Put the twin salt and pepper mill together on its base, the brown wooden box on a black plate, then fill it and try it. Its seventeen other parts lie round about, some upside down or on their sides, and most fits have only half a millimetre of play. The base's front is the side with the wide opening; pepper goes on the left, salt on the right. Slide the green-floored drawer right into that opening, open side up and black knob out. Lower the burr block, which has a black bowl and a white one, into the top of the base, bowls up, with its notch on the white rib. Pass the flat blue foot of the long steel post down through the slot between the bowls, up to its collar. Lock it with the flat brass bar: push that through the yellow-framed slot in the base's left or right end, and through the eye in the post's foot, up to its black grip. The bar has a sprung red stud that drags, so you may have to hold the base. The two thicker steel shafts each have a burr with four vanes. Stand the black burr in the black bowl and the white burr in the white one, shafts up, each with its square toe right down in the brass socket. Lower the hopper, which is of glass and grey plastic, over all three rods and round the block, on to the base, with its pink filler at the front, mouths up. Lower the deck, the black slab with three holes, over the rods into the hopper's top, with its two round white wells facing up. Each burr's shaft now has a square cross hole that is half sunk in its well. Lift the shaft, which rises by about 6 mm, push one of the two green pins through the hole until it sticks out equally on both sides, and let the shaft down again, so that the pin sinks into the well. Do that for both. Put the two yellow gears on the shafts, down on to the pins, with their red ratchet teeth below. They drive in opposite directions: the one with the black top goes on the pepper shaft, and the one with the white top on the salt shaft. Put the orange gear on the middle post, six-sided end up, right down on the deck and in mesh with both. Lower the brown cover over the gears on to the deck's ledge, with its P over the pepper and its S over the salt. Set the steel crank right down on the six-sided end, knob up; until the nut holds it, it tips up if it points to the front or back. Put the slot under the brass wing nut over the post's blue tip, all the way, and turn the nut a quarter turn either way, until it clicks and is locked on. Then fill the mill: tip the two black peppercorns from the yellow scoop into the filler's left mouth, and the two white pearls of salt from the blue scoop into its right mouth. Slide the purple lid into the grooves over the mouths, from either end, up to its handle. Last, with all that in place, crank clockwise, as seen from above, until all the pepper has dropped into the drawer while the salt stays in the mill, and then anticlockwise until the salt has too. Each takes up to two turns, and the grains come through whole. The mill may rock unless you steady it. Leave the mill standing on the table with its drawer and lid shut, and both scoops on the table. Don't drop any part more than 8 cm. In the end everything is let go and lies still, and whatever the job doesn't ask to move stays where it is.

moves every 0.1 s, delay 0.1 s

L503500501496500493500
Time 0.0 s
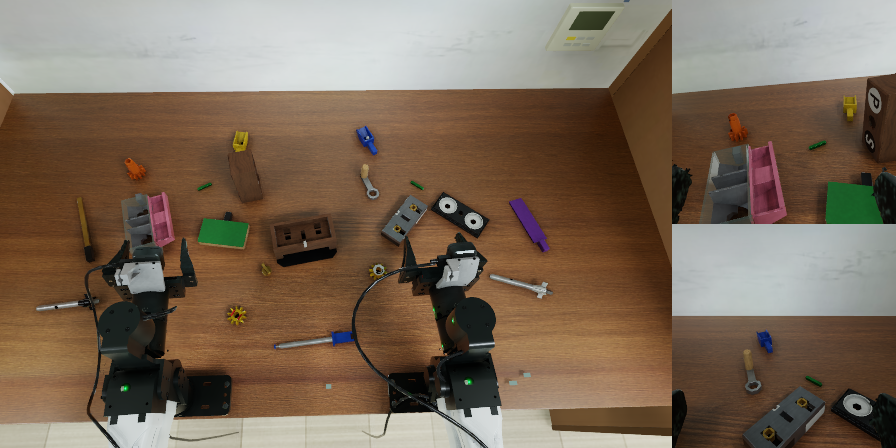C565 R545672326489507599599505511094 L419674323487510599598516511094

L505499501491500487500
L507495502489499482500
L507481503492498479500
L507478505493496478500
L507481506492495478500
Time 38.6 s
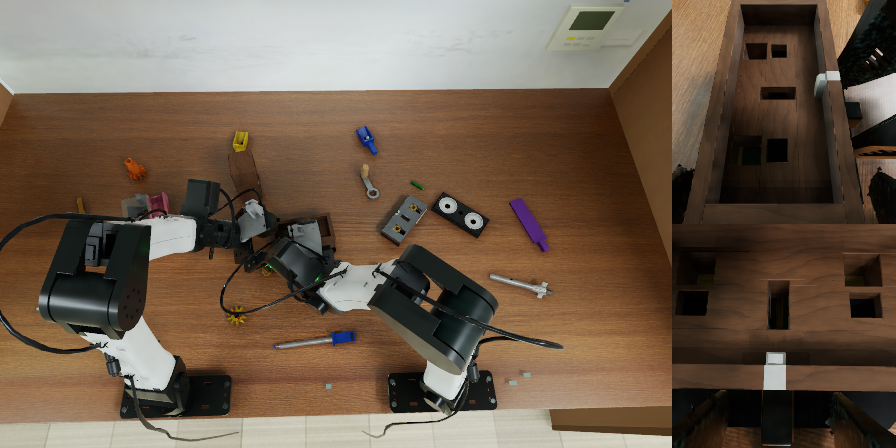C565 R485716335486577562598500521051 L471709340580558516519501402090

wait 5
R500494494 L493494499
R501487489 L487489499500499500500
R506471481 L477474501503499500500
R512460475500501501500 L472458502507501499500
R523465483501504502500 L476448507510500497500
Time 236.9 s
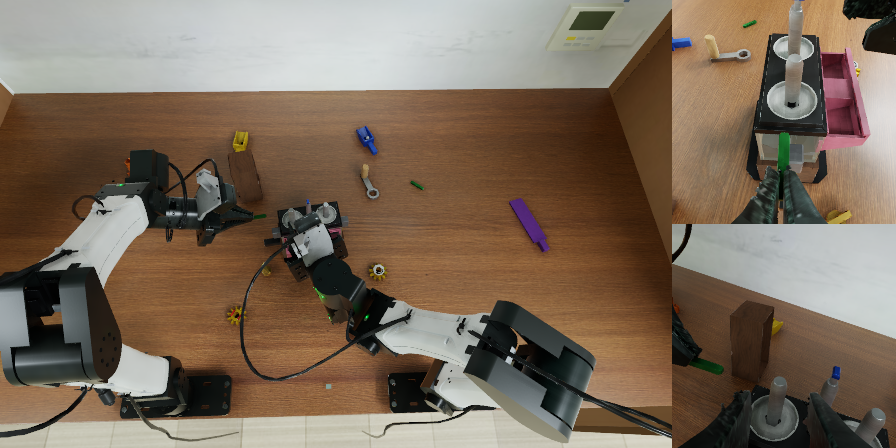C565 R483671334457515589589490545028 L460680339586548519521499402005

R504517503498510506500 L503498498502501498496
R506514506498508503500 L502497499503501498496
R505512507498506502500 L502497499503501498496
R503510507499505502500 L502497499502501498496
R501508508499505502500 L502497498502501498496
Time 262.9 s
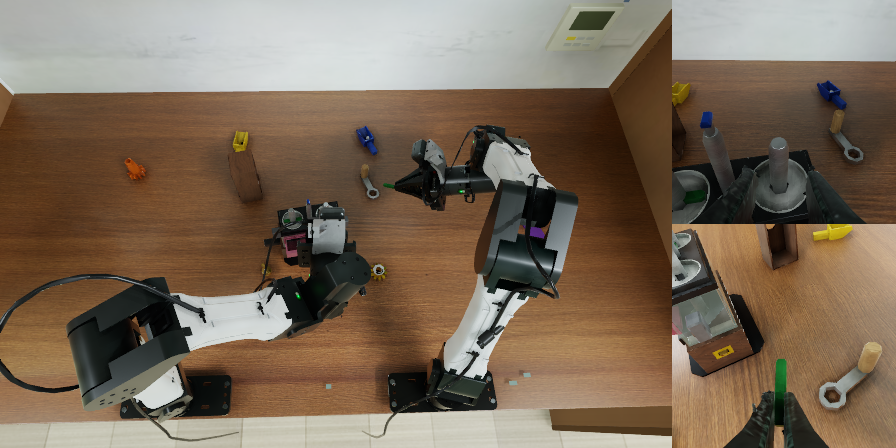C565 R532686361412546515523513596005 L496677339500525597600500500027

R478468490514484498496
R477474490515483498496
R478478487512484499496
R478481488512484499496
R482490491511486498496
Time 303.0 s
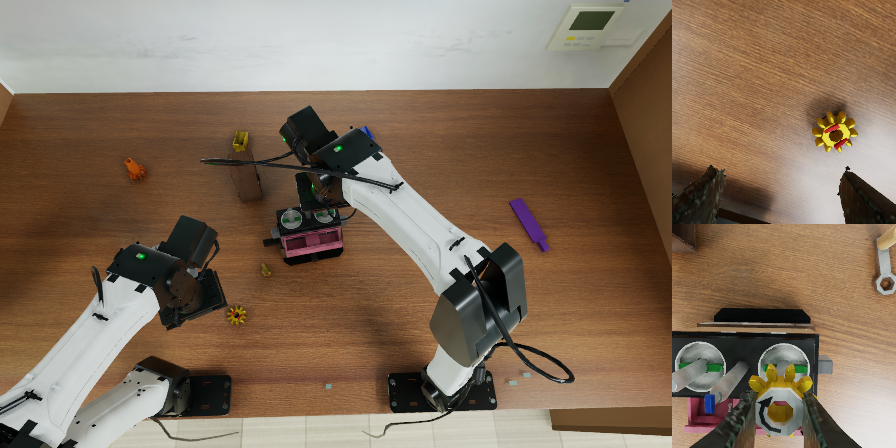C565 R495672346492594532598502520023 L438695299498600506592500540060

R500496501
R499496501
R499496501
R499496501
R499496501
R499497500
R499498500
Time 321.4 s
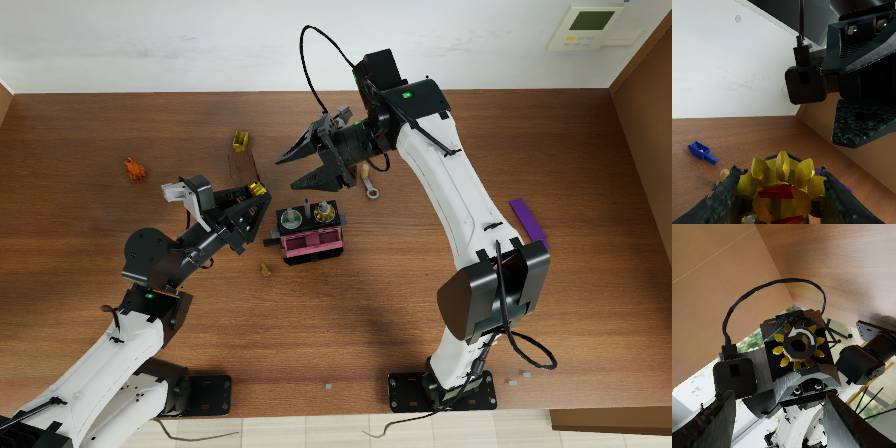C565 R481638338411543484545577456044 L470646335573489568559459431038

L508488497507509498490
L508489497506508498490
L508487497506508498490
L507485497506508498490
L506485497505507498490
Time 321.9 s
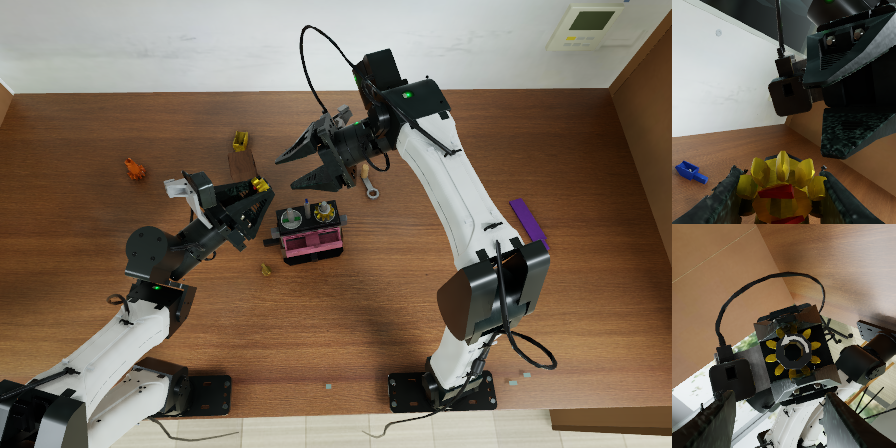C565 R481638338411543484545578456044 L472644336576483563555465424038

L506485496504506498490
L505484496504505498490
L505484496503505498490
L504484496503504498490
L504484496503504498490
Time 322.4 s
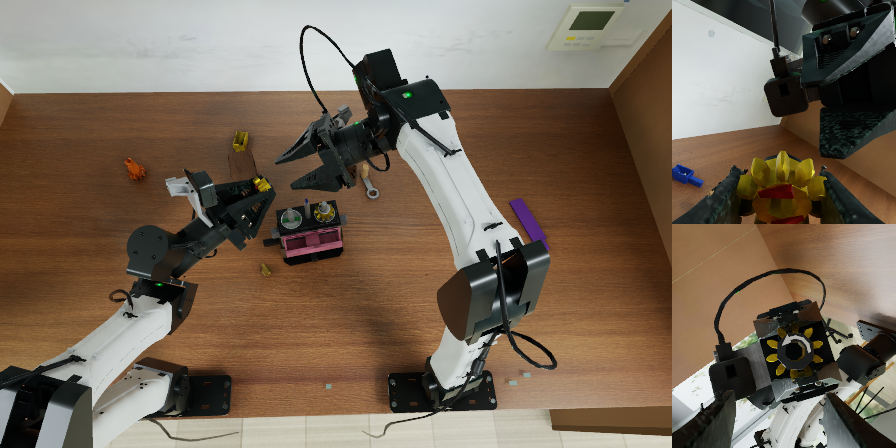C565 R481638338411543484545577456044 L472644336578481560552466422038

L503488496503503499490
L502492496502502499490
L501495497
L501496498
L501497499
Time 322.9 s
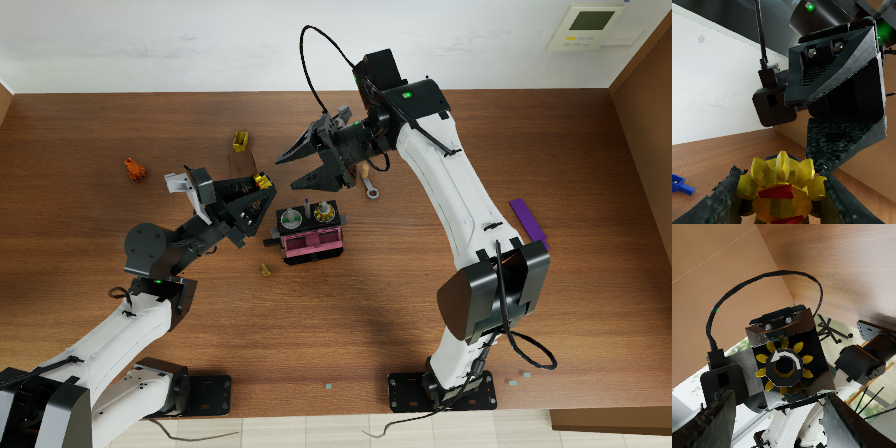C565 R481638338411543484545577456044 L473641335579479558550466420038

L500498499
hold
hold
hold
hold
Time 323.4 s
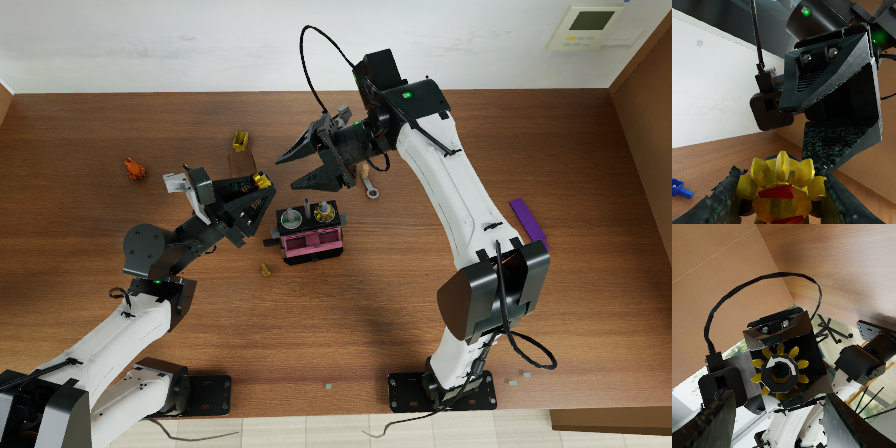C565 R481638338411543484545577456044 L473640335579478558550467420038

R494503499
R489504498
R487505496498499500500
R492502496
R494501497
R494502498
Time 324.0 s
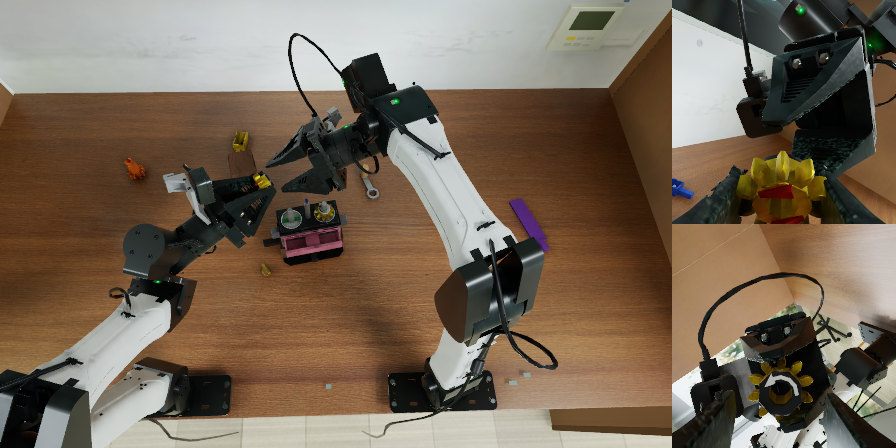C565 R476640338411542483545579458044 L473640335579478558550467420038

R493502497
R493502497
R494501497
R497500498
hold
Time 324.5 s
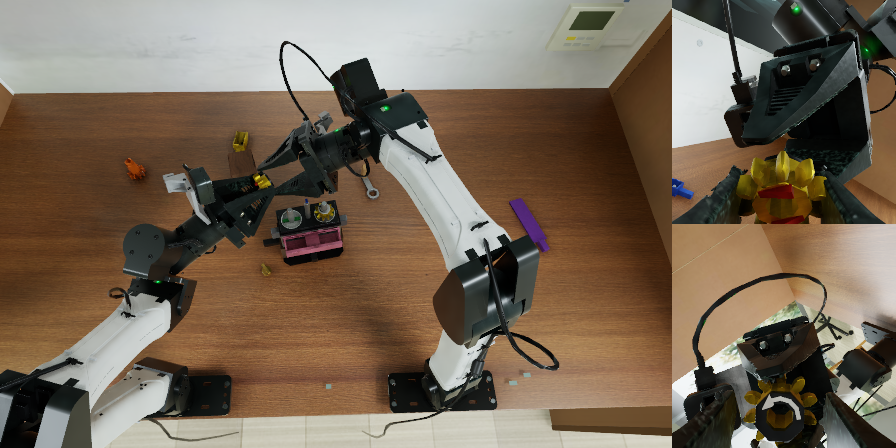C565 R473642337411541481545579457044 L473640335579478558550467420038

hold
hold
hold
hold
R500500500500500499460
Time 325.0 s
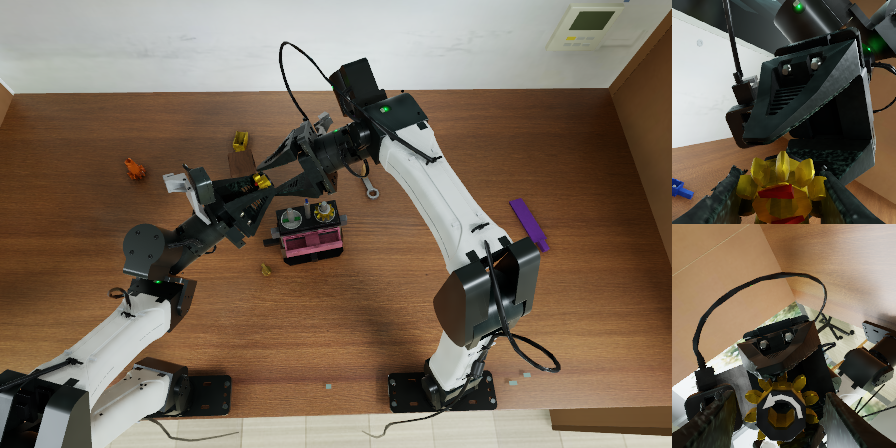C565 R473641337411541482545578456044 L473640335579478558550467420038

R500501500500500499460
R500501500500500499478
R500500500500500499479
R500500501500500499479
R500500501
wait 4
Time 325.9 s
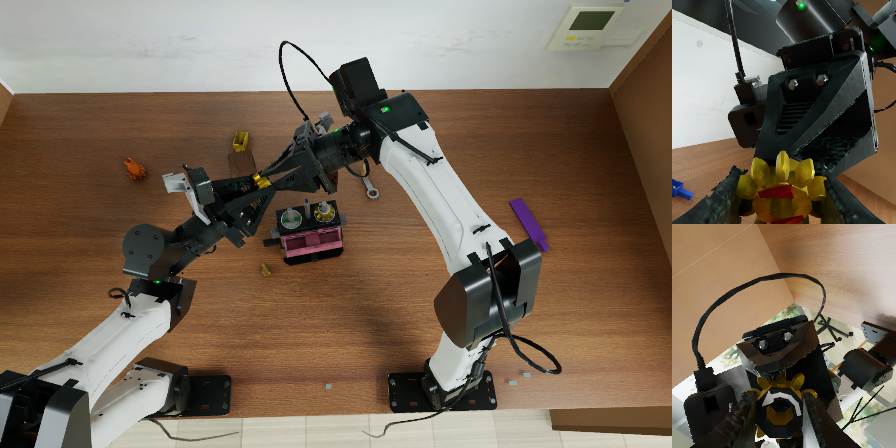C565 R473641337411542483545577456022 L473640335579478558549467420038

R500501502 L501502501
R500501501 L501502501
R500502501 L500502501
R500502501 L500502501
L500502501
L501502501
L501502501
L500502501
L500502501500500501528
L500501501500500501528
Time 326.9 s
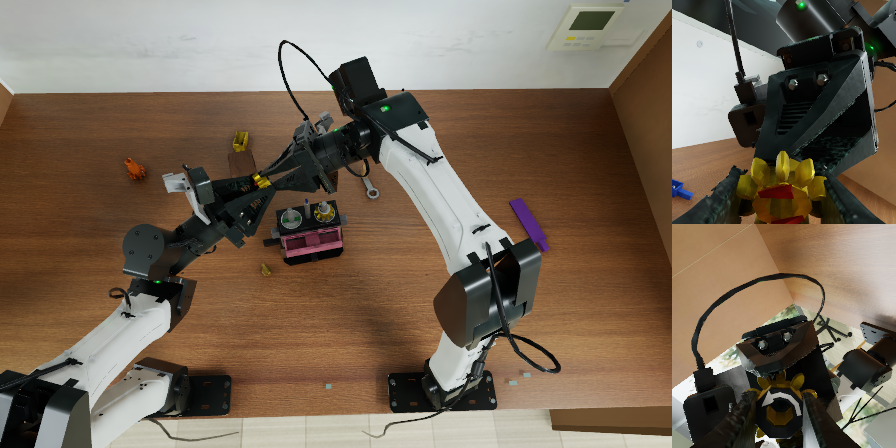C565 R473641337411543483546577456022 L473640335579478558549467420039

L500501500500500501524
L500497499
L500496498
L500496498
L499496499
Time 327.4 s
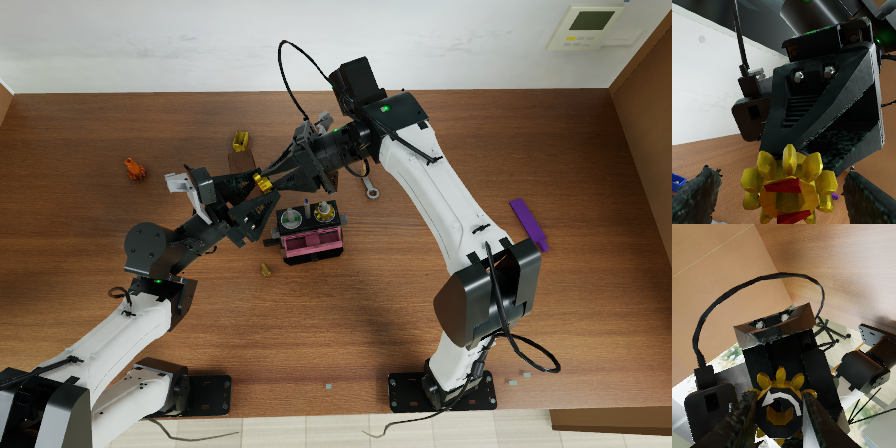C565 R473641337411543483546577457022 L473642336579480558550467420064

L499496499
L500497499
L500497499
L500498499
hold
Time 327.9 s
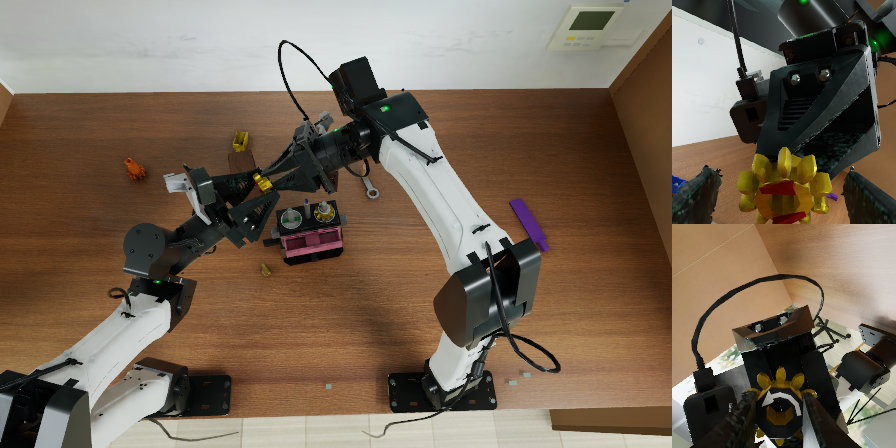C565 R473641337411543483546577457022 L473641335579479558550467420064

hold
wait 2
L494501496
L488502491500500499500
L477507484
L470517478497501499500
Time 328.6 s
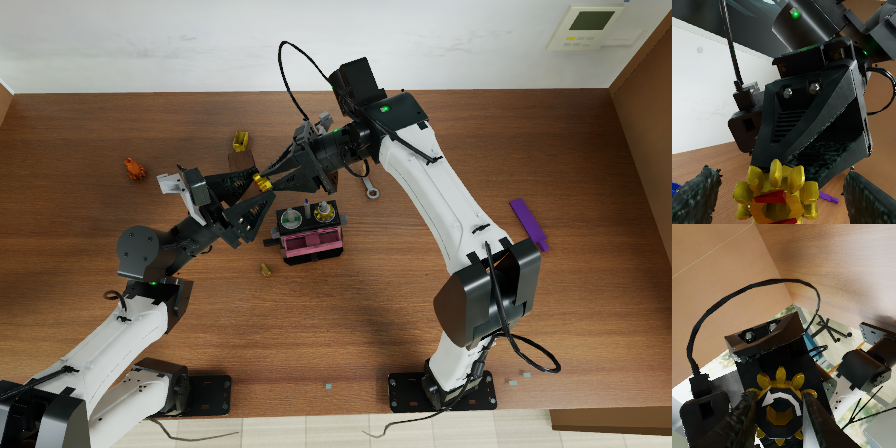C565 R473641337411543483546577456022 L471638334578477558550470419064

L470523476495502500500
R505498502502500500490 L469523482493503501500
R511496504503499500490 L466521488493504501500
R513494504504499500490 L466521492492504501500
R509493507512496500490 L471531503485501503495
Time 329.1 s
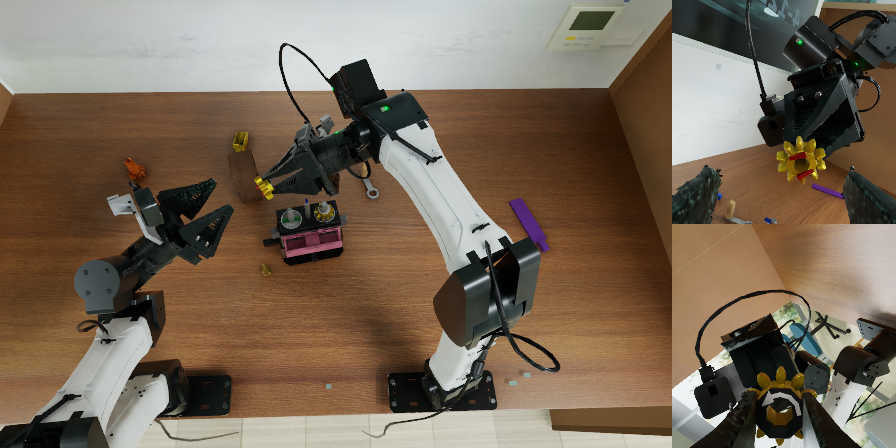C565 R474643336412544481547575454022 L454638328576474559554476420064

R503492505519493500490 L474540513479498504495
R500492503520492500490 L481532511484497504500
R500496504521492499490 L480522513492494508500
R500499505522492497490 L476518518494491511500
R500499505521493497490 L478513517499491512500
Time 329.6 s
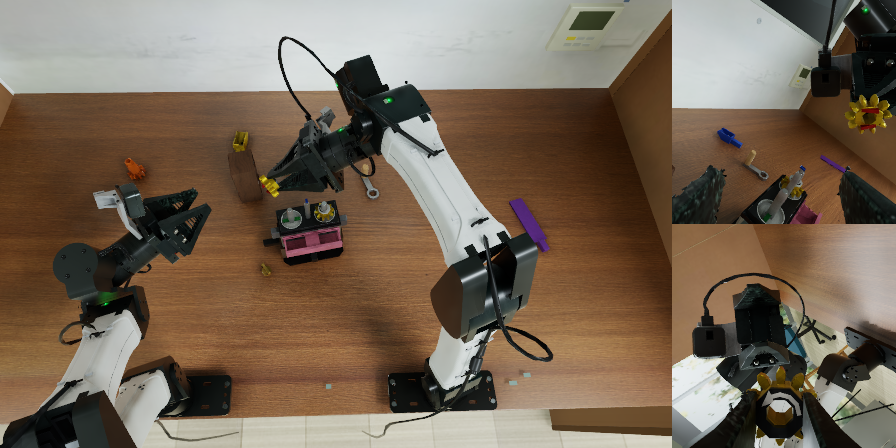C565 R476642337413545481549581468022 L443651333573494568558454433060

R500500505522492497490 L476512519501490514492
R499500503522490496490 L473516522498489515492
R499500503520491496490 L474516522498489513495
R499501504522490496490 L472516524499488515500
R500501504523490496490 L469520526496487515500
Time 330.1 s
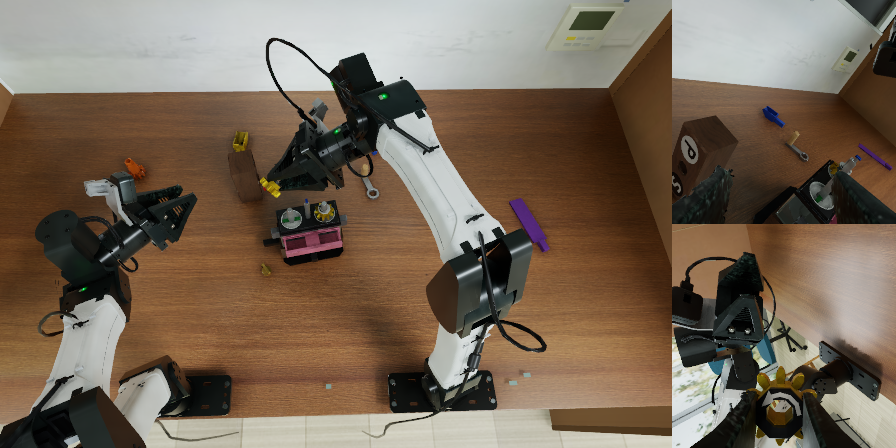C565 R475644338416551482553584489022 L435657340565510575570454445052

R500500504520491496490 L471520523496488513500
R500501503521490496490 L469520524496487514495
R500502504522488496490 L467522525493487514495
R501500503520490496490 L471520522494488512500
R501501504521489496490 L469522523493488513500
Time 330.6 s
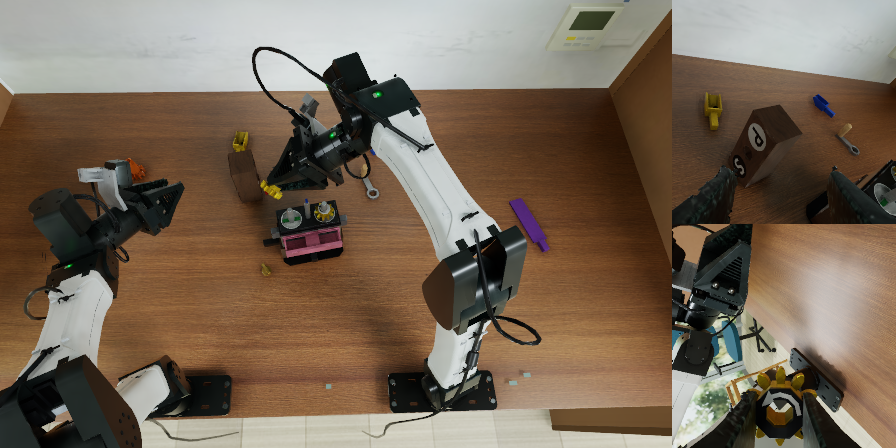C565 R475647339420557482556582511022 L425664349552526581582459460048

R501502504522487496490 L468525525491487512500
R500500503519489496490 L473521520492489510500
R501502504520488496490 L472522520491489511500
R501502503522487496490 L470524522490488512500
R501500503519489496490 L474521519492490510500
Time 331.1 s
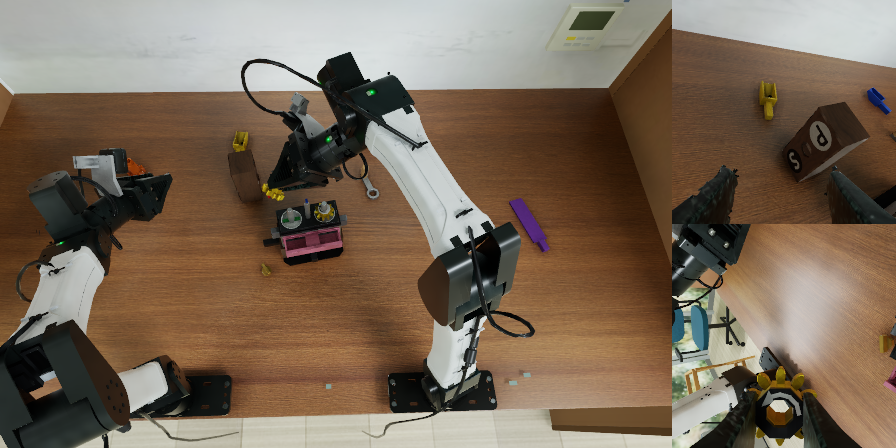C565 R475649339424562483555577533022 L415671357538540583591465476048

R501501503519488496490 L473524518491489510500
R501503504521486495490 L472525520489488511500
R501501504517489496490 L478521517491491509500
R502502504519487496490 L477523517491491509500
R502502504520485495490 L475525519490490510500
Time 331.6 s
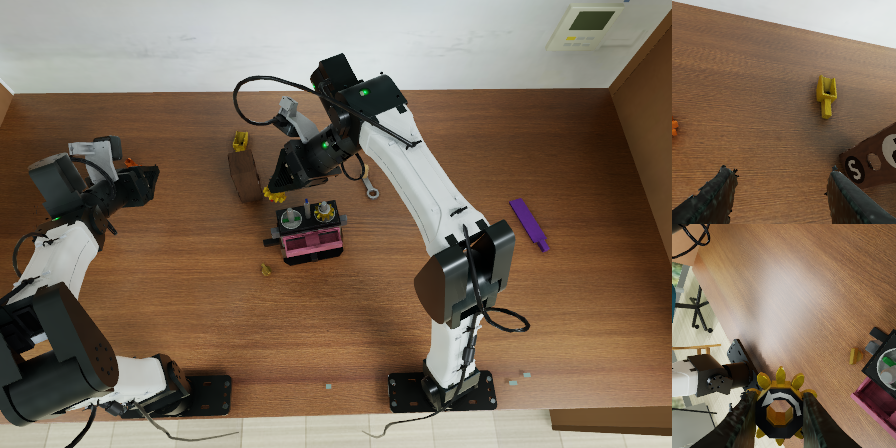C565 R475652340428567484551568553023 L405677364522553582596472493048

R502504503523483495490 L472528522488488511500
R502505504524481495490 L471530522486487511500
R503506504524481494490 L470528521487487511500
R503507505524480494490 L470527520488488511500
R503507504523480494490 L473526517488488510500
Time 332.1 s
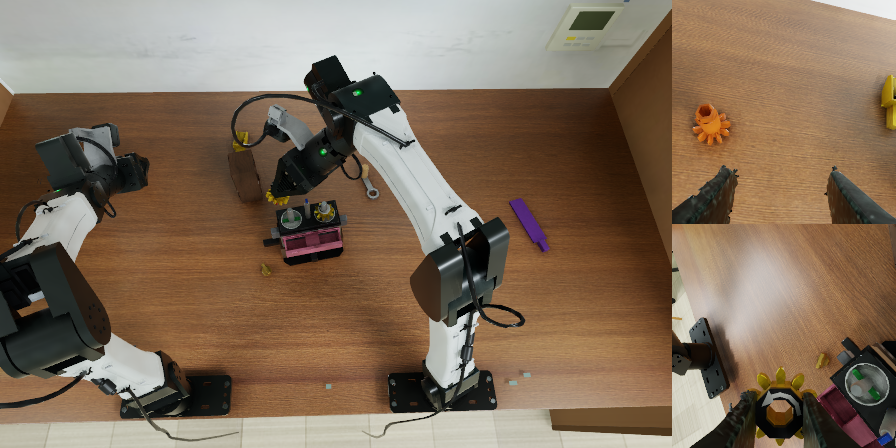C565 R475655340434573485540552575023 L395685373504565575598483509048

R503506504523479494490 L476525515489489510500
R504506504522479493490 L479523513490490509500
R504507504522478493490 L480522512491491508500
R504507505522478493490 L483521509492492506500
R504506505522478493490 L487520507493493505500
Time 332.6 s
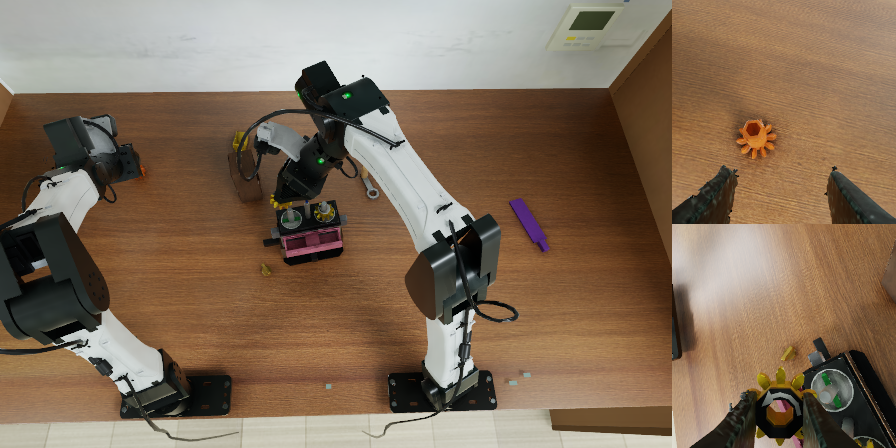C565 R476659340441580486522532592023 L386691380490573568598494521048

R504507505521478493490 L490519506493494504500
R505507505520477493490 L492519506494495503500
R505508505519478493490 L494520506495496502500
R505508505518478493490 L497523504496497501500
R504507504516480494490 L499523504496498500500
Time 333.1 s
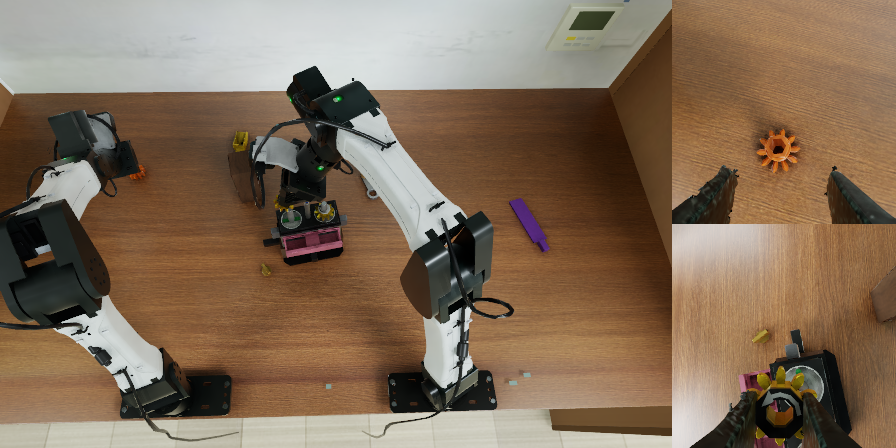C565 R476664341449585489498512599023 L382694382483576563596499526048

R504508504514482494490 L500521505497498500500
R504509503510488495490 L500516505
R503510503508492496490 L500513504
R503512501505495497490 L500511504
R504510500504497497490 L500511503
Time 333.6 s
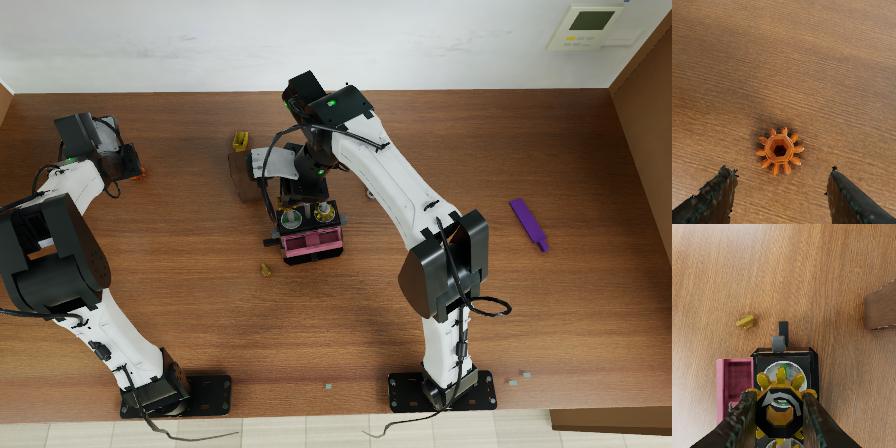C565 R477667342453588491483501598023 L381698383483577562596500527048

R503507499503497497490 L500512503
R503503500504498498490 L500512503
R503500500504498498490 L501511502
R503498499504498498490 L501510502
R503495499504498498490 L501510502
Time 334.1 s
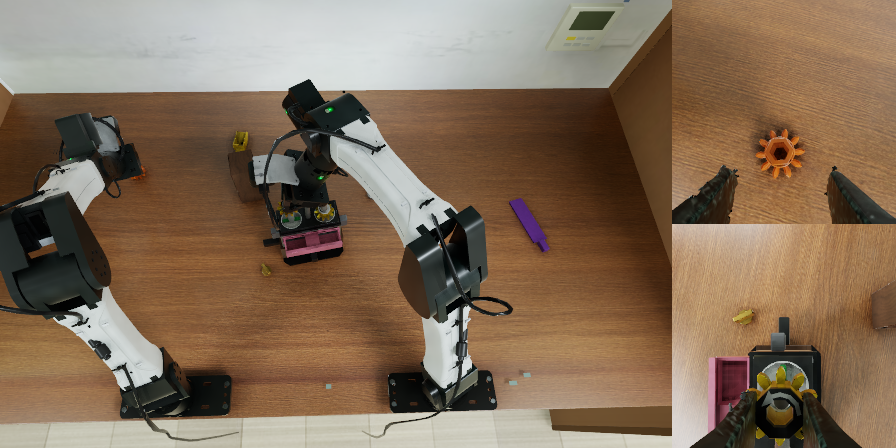C565 R477672342454588490481501598023 L381699384483577562596500527048

R503495499504499498490 L501509502
R503495500504499498490 L501509501
R503495499504499498490 L500505500
R502494500503499499490 L499502500
R502494500503499500490
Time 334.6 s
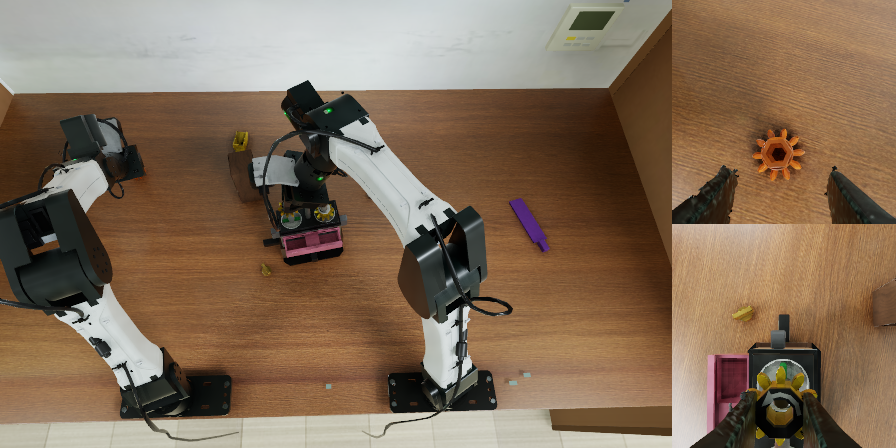C565 R477672342456589491481501598023 L382701384482577561596500528048

R501493500
R501494499
R500497499
hold
hold
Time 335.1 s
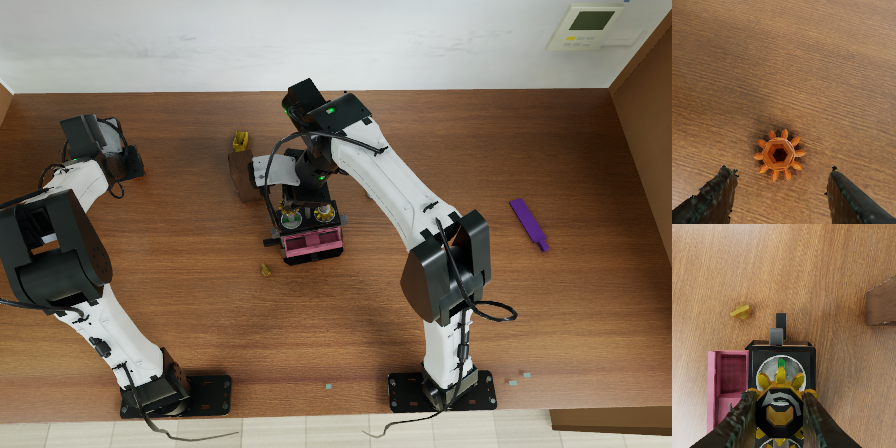C565 R477670342455589493480498598023 L381701384482577561596500528048

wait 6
R500503501499500499490
R499506501
R499509502498500499490
R499512502497500498490
R500512502497500498490
R500512502497500498490
R500511502497500498490
R500512502497500498490
R500512502497500498490
R500509502
R500503501
hold
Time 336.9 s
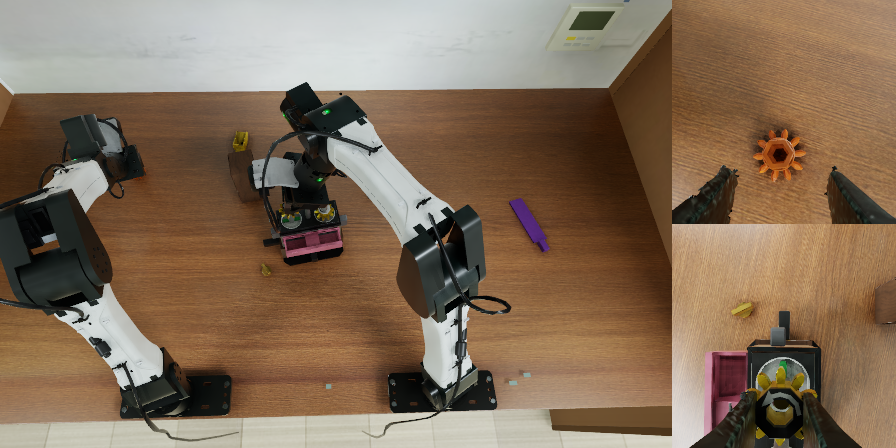C565 R477674342457590490480501598023 L381701384482577561596500528048

hold
R500498501
R500498501
R500498501
R500498501
R500498501
R500498501
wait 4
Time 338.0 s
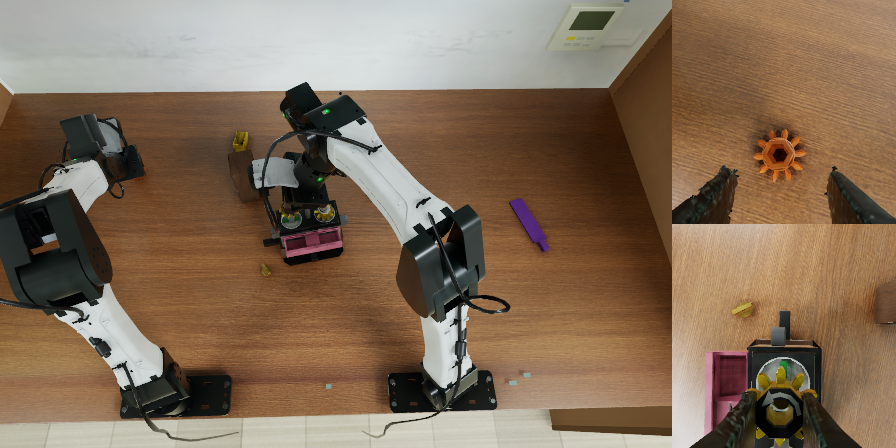C565 R477673342457590490479501598023 L381701384482577561596500528048

R501505500
R503510501499501500490
R503515500
R503520497
R502520497
R502517497
R502515497
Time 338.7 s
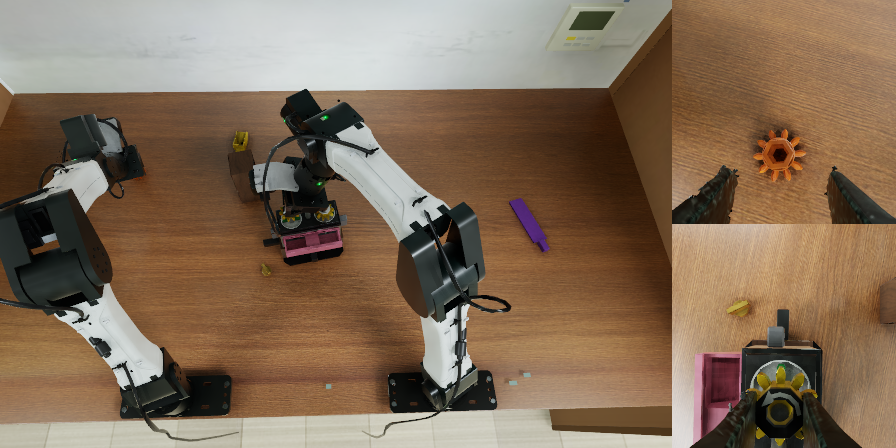C565 R477678342457590490479501598023 L381701384482577561596500528048

R502514497
R502513497
R502512497
R502511497
R502508497
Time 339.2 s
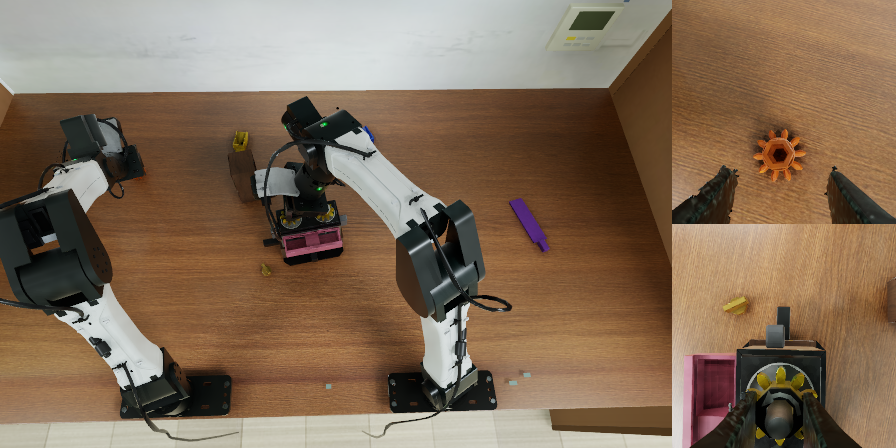C565 R477682342457590490479501598023 L381701384482577561596500528048

R502506497
R502505497
R502504497
R502504497
R502504497
R502502498
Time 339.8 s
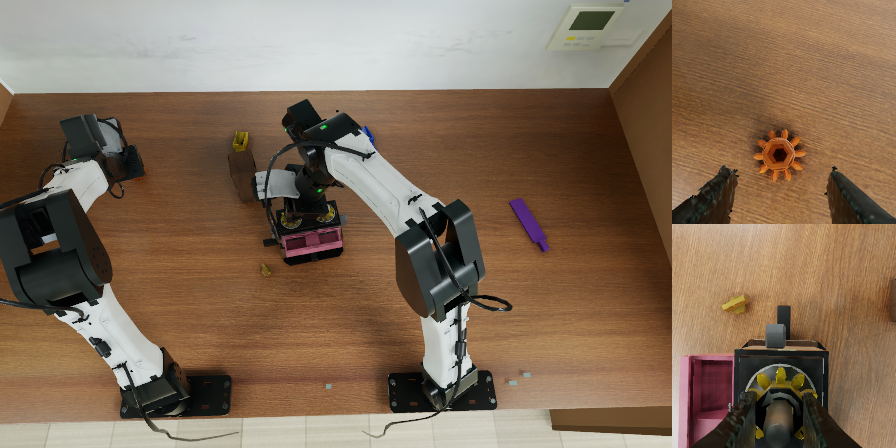C565 R477683342457590490479501598023 L381701384482577561596500528048

R502502498
R502502498
R502502498
R502502498
R501502498
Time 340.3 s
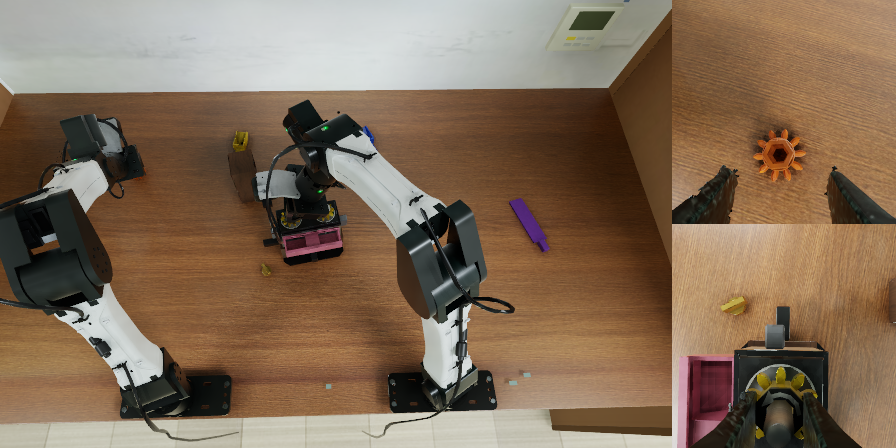C565 R477683342457590490479501598023 L381701384482577561596500528048

R501502498
R501502499
R501502499
R501502499
R501502499
R501502499
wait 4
R500500500
R500499501
R499499501500500500535
R499499501500500500535
R499499502501500500526
R497496504
R497495505
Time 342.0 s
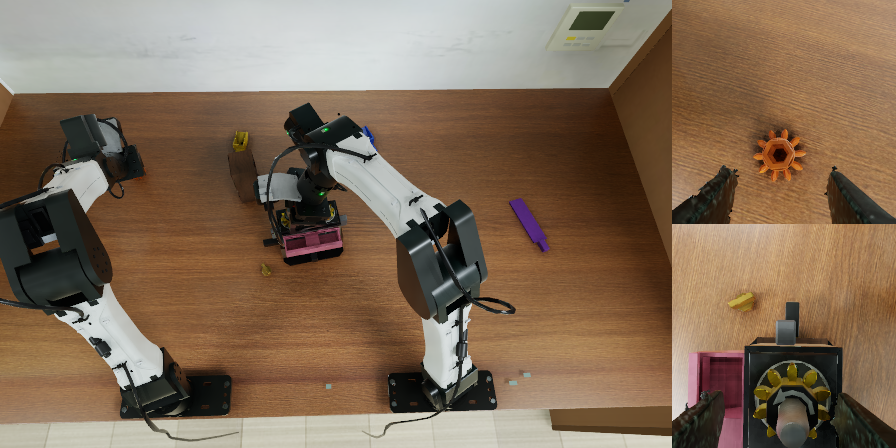C565 R478684341458590488480503598056 L381701384482577561596500528048

R497495505
R496495504
R496495504
R497495504
R497496504
R498497503
R498498502
hold
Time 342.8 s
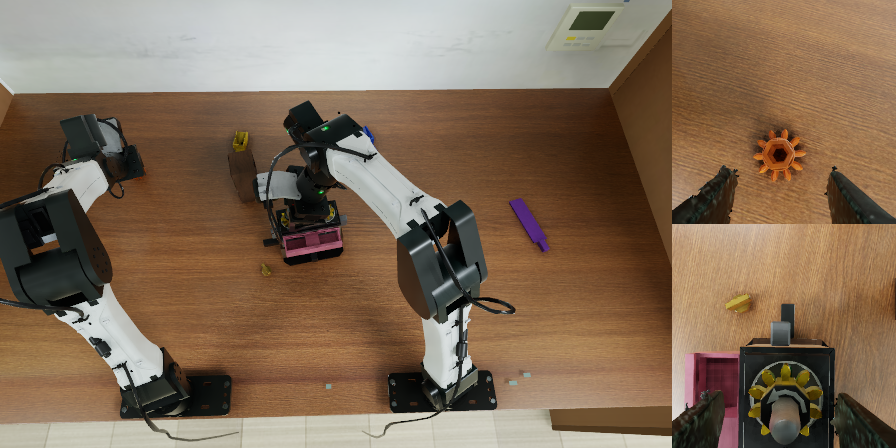C565 R478683342457590489480502598056 L381701384482577561596500528048

hold
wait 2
R503493501 L498485499500508500500
R505486502500500501500 L496471498500515501500
R505487501 L497469501502514501500
R511479501 L494462508507516503506
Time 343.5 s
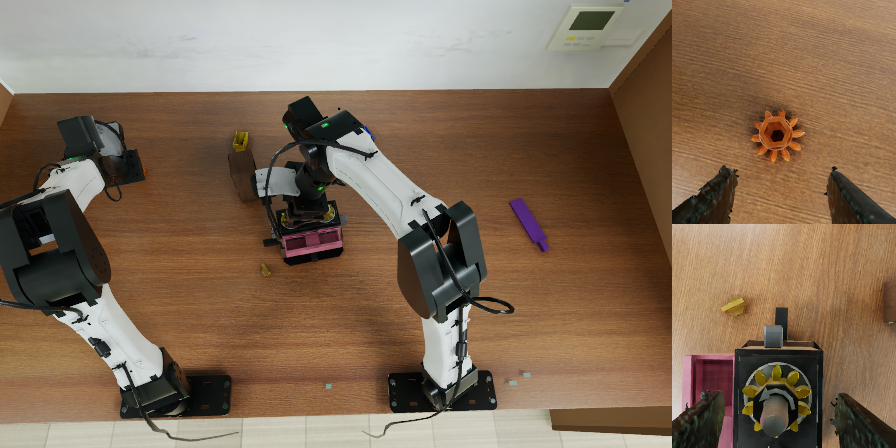C565 R477681343457590491480500598056 L382702382487581557597500523048

R516470501 L497464507506518502506
R517464503 L498464506506518502500
R521465505502504502500 L497465507507519502500
R526467504501508501500 L498470506507520502500
R529466502501511501500 L498473506506520502500
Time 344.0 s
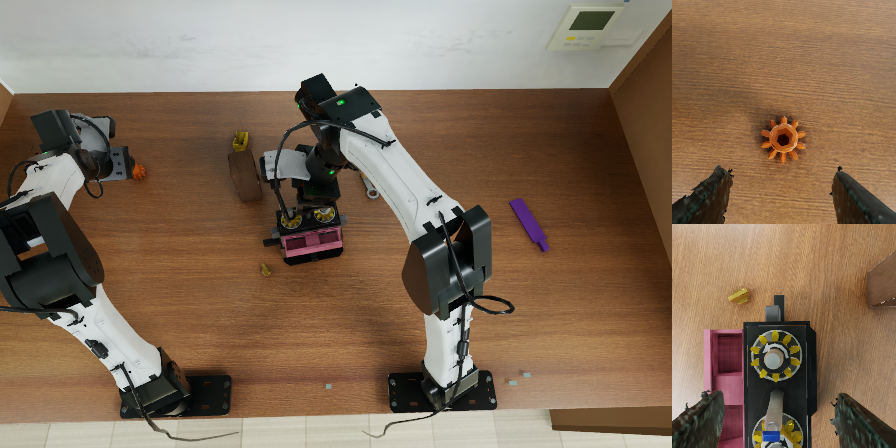C565 R483671344457590491483502599056 L380697381498580559600499505053

R534463502503515502500 L498478505506521502507
R539463501504518502500 L499484504505522501507
R535470497502516501500 L500489504504519501500
R538482492499518500500 L500493504504517501500
R542492490497520499500 L500494505505516501500
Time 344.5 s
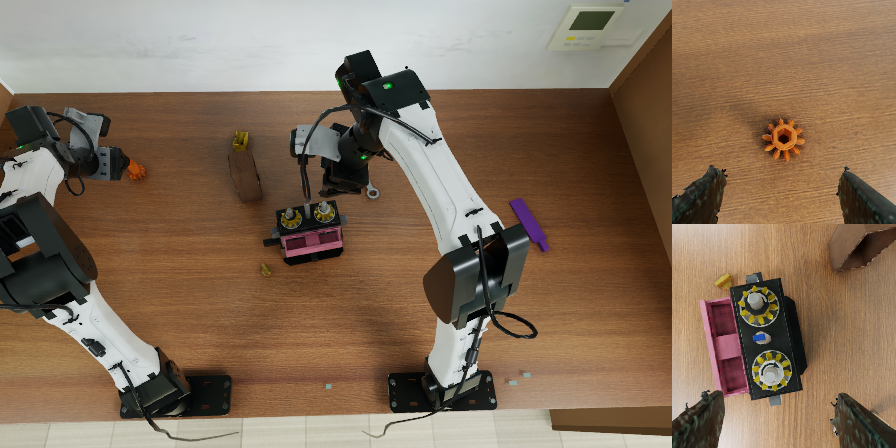C565 R496659348455589503502498600056 L379693381511579560599499484059

R534496492498516499500 L499493505504512501500
R535496491500518500500 L499495504504510501500
R538499488500520500500 L499495504504509500500
R532500488499516500500 L499494504504507500500
R533500487499517500500 L498495504503506500500
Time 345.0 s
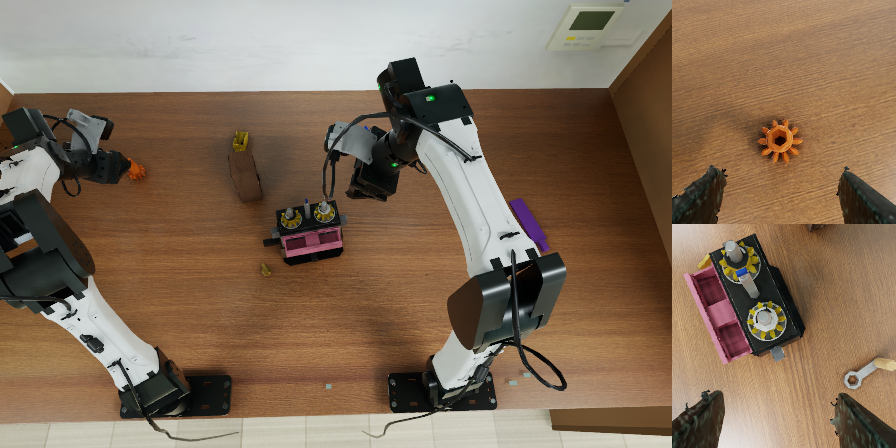C565 R510658347457589513526499597056 L379695381517579559596500472059

R536505486499519500500 L498496504503506500500
R543509482499524501500 L498497504503506500500
R544509480499525501500 L498498504503505500500
R542512477499525501500 L501499506503504499505
R541516477499525501500 L502500508503504499505
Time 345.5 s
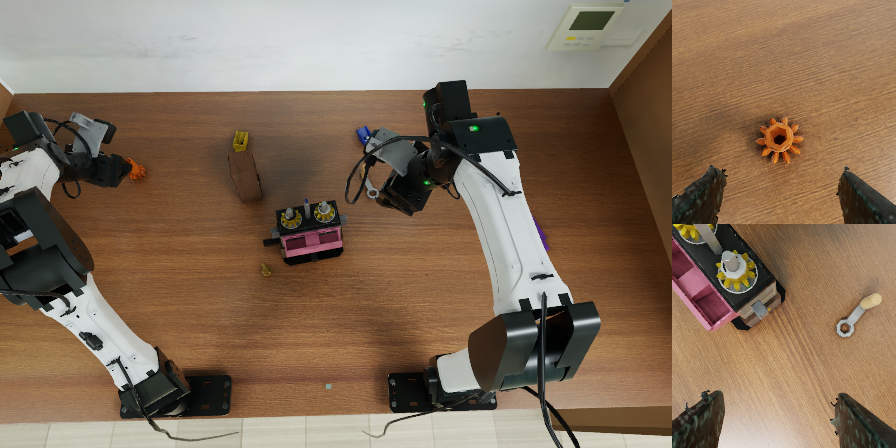C565 R525661344461588525551498586056 L379698381520579558595500468060

R539521475498525501500 L502501509503503500500
R537524475498525502500 L502500511504503500500
R525519480498518502500 L501497509504502500500
R522523480498517502500 L502497507503502500500
R521528480499517501500 L503498507502502499500
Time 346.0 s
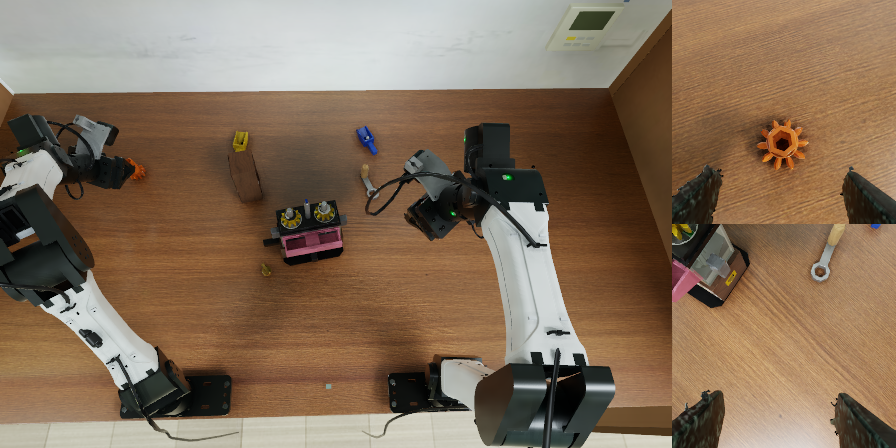C565 R538667338468587537574498568056 L378701382520579558594500467063

R521530478498517501500 L503499506502502499500
R518528480498514501500 L503499507502502499500
R514525484499512501500 L503495507503502500500
R511524485499510501500 L503494507503502500500
R508520486499508501500 L504494506502502500500
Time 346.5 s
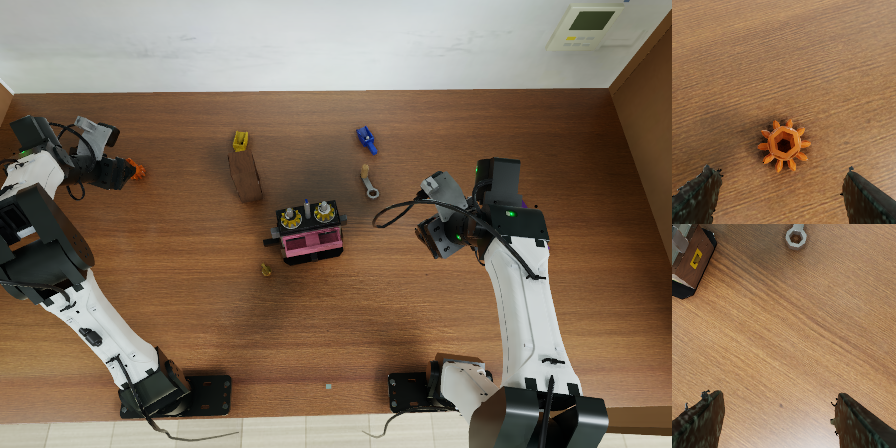C565 R545677333474587543584499554056 L378702383520579558594500467063

R507517487498507501500 L504495506502502499500
R506515489498505500500 L504495506502502499500
R506514490499505500500 L503495505
R506514490499505500500 L502496503
R506514489499505500500 L501498502
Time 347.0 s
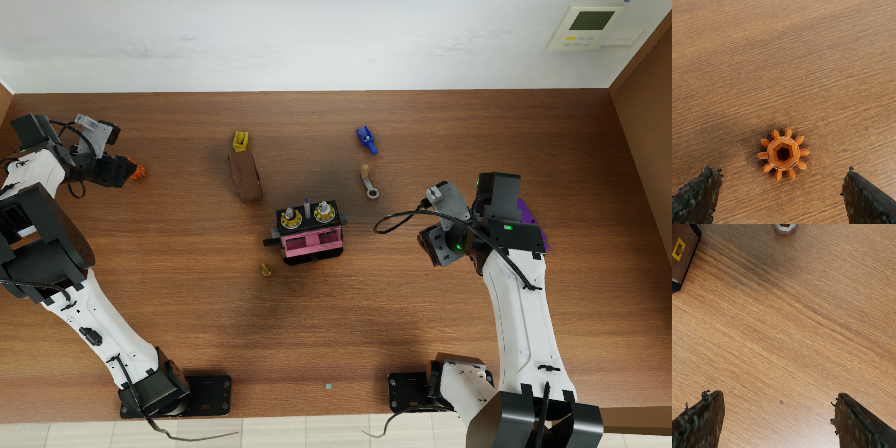C565 R547681332476586544587499548056 L379701384521578559594500466063

R506513489499504500500
R504510490499503500500
R503508491
R502506492
R502506492
